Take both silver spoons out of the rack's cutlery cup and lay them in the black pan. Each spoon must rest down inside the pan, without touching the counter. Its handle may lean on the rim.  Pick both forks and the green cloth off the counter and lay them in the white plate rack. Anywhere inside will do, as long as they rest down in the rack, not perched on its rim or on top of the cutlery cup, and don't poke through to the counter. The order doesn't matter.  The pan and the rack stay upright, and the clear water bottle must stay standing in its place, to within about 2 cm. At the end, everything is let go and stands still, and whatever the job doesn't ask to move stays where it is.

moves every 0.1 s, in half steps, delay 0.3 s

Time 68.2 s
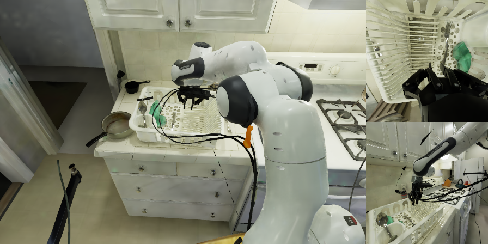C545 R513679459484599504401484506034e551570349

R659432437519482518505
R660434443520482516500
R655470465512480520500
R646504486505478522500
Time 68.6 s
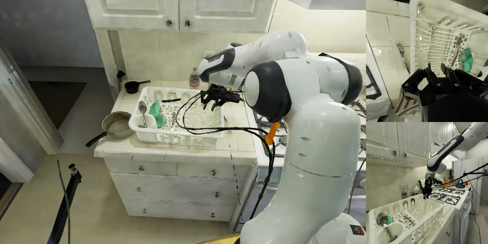C545 R537673450475596507403475499040e563559340

R608552519493478525500
R574588551485480526500
R540596572483482522500
R521594583485484519500
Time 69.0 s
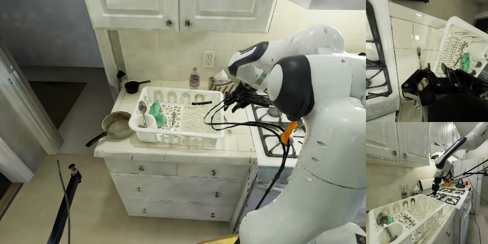C545 R560671444464593508407465490042e572556335

R512570576492488514500
R513544564495490509500
R516518551498492506500
R516500541501492506500
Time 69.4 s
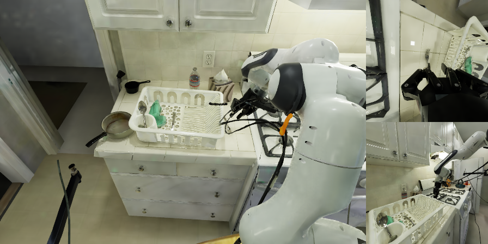C545 R567686448454589495412454489042e579568347

R516490531503494502500
R517486524503494500500
R516484518503494500500
R516484515503494500500
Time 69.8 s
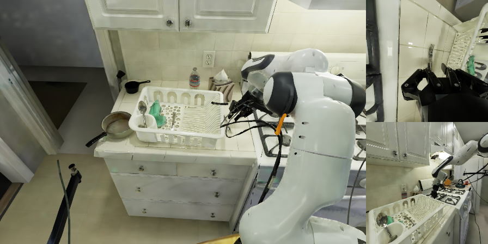C545 R567693452450586492414450489042e581577354

R514486514
R516488512
R515490510
R512494507
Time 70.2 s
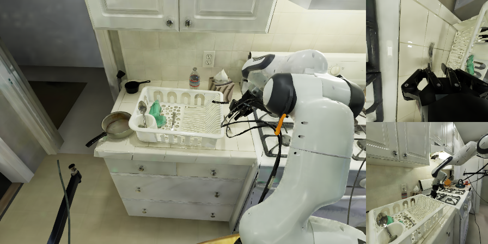C545 R567692454450586491415449488042e581579355

R508498503
hold
hold
hold
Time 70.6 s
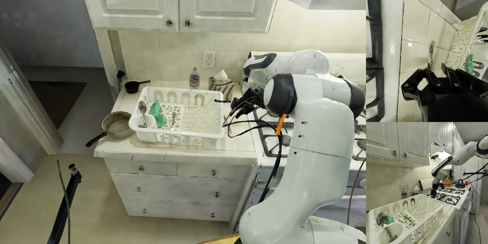C545 R569690455450586492415449486042e582579355

hold
hold
hold
R484526498501500498492
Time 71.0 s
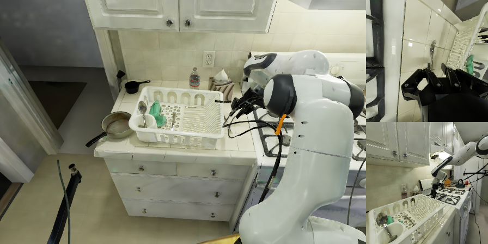C545 R569691455450586491415450486042e582580356

R471552495501500498492
R461570495501502498488
R458580495501502498494
R467568497503504500494
R474552500
R486532502506504499495
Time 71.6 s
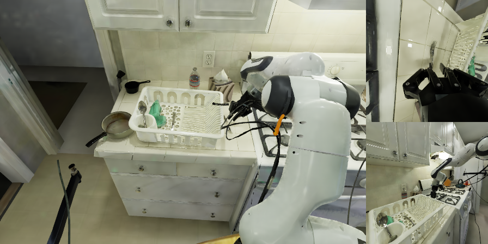C545 R566696454450586490415449486030e581582357

R492518504506504499500
R492518504506504499493
R493518502503504500500
R492520501503504500494
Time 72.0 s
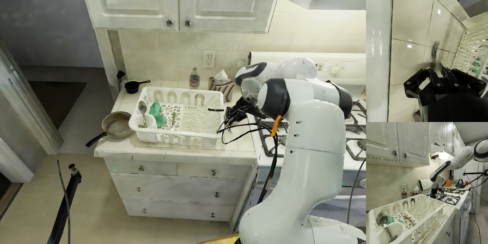C545 R562703454451586489415450485024e580585359

R493518502503504500500
R493518502503504500482
R493516502503504500484
R493516502503504500487
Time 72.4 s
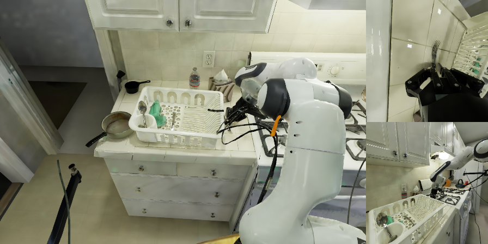C545 R562704454451586489415450485016e580585359

R496510502503506500493
R496510502503506500493
R497510500503506500493
R497510500504506498493
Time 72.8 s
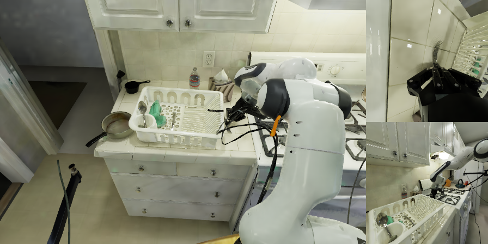C545 R562704454451586489415449485007e580585359

R497510500504506498493
R497510500503506500493
R497510500503506500493
R497484495503508500493
R499460489503508500493
R498442483501508498493
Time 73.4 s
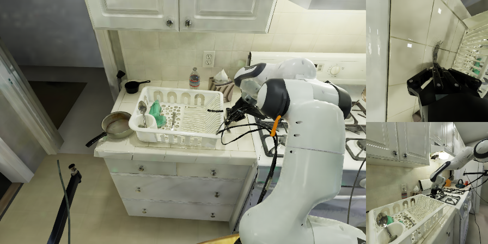C545 R561704454451586490415450485007e580585359

R496424482500508500493
R496422482500508500493
R497430485499508502493
R498444483499506502493
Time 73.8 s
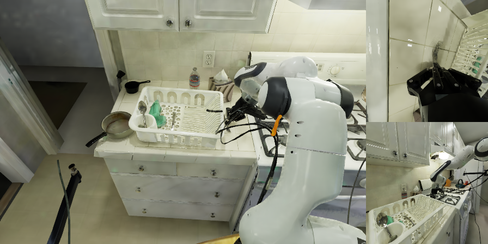C545 R561702454451587492414450486007e580583358

R497456485499506502493
R498468486496506502493
R499472489
R499476492
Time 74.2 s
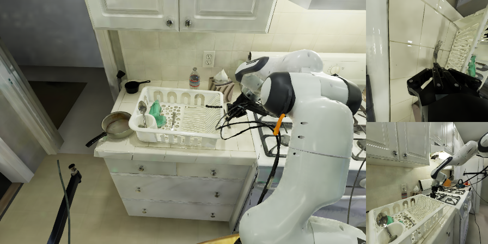C545 R561695453451587494414451487007e579577355

R501476493
R499476494
R501476496
R499476494
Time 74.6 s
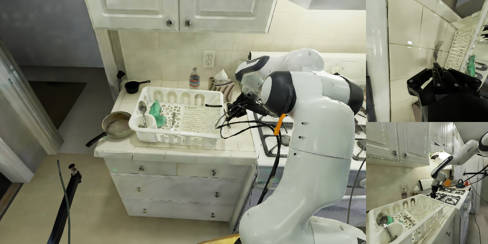C545 R561694452451587494414451489007e579576354

R501482493
R502490491
R502496494
R501502496
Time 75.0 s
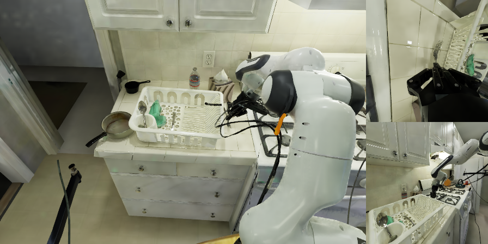C545 R561692452451587495414451490007e579575353

hold
hold
hold
R500502503
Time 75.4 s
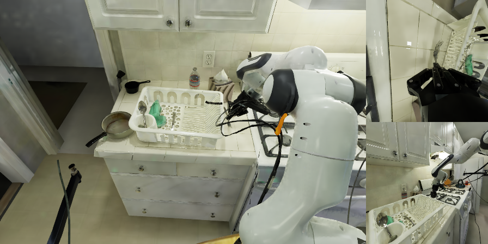C545 R561691451450587494414450491007e579574353

R500502503
R500502503
R500502503
R500502503
R500502503
R499474502501504493493
R497446500501510486493
R495400496503520474493
R493364489501528463493
R461362482502532458493
R430372475502532456493
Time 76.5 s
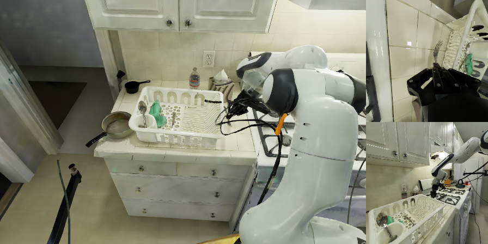C545 R561688452451587495413451493007e578572351

R393432474503524464493
R371488477503516474493
R364536484504510482493
R368564493503506487493
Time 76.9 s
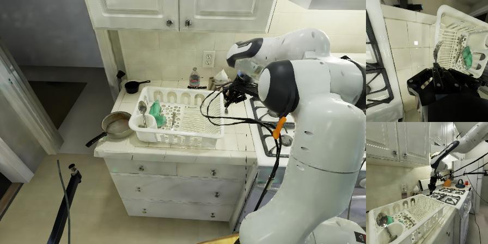C545 R554668452466594500406466506007e570561342

R370574499504504488493
R369576508503502490493
R365580513505502491493
R363584519505502491493
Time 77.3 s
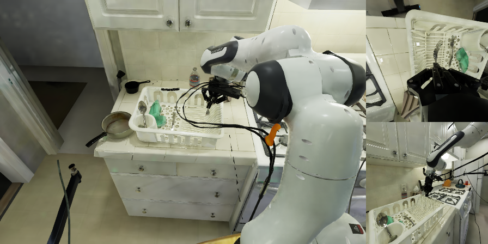C545 R531669448473596500404473511007e561559339

R376594527506502492493
R388604532506502492493
R420598534505500494493
R443590534505500494493
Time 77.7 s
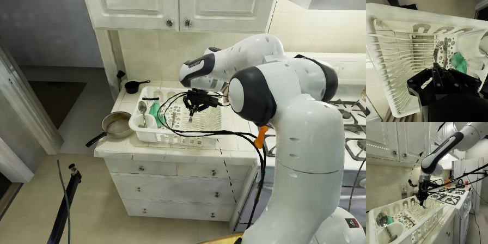C545 R511680446476597500404476512007e553563343

R463568534507500495493
R474550533507502495493
R479534529507502498493
R482522526507500498493
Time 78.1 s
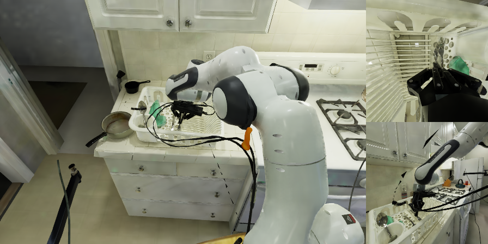C545 R499694446478598499403478512007e547572349

R484514523507500498514
R487510520507500498512
R488508518505500497512
R488508516505500497500
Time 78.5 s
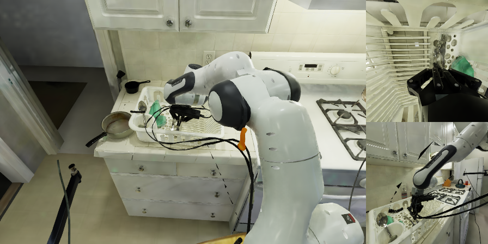C545 R497699448478598500403479512007e545575351

R488510516505500497500
R490510513
R493510509
R496506505
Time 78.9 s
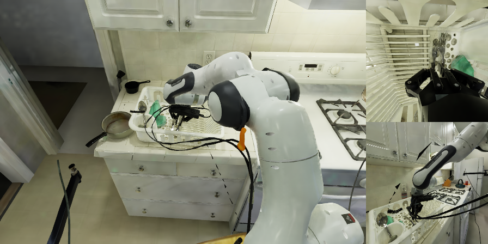C545 R497699449479598500403479512019e545576352

hold
hold
R501496498
hold
